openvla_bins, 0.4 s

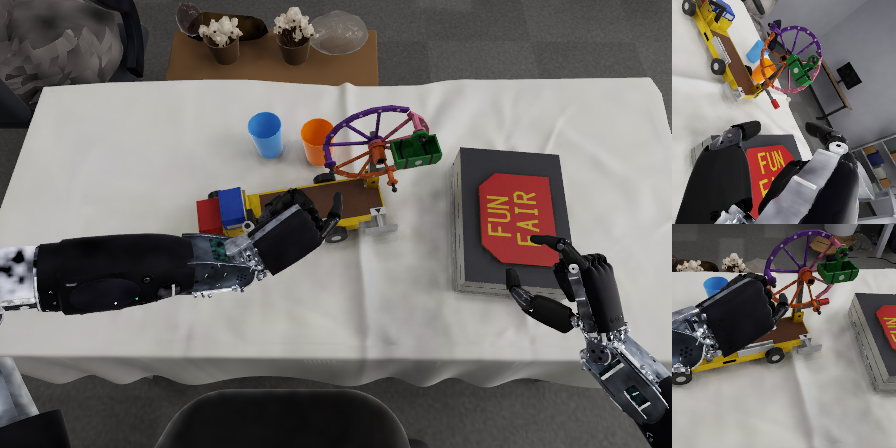R 255 45 608, -61 -60 51, 37 -79 -48, 47, tips 28 6 146, 17 75 142, 2 26 75, -14 30 76, -32 34 79. L -42 -36 656, 26 -65 71, 93 -3 -36, 83, tips -16 -4 142, -7 99 136, 6 33 70, 22 35 69, 39 39 69. Camera 772, 0 -42 -91

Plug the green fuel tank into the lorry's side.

128 128 128 128 128 128 128 128 128 128 128 128 128 128 128 128 128 128 128 128 128 128 147 128 129 157 118 129 217 128 127 128 128 128 128 128 128 128 128 128 128 128 128 128
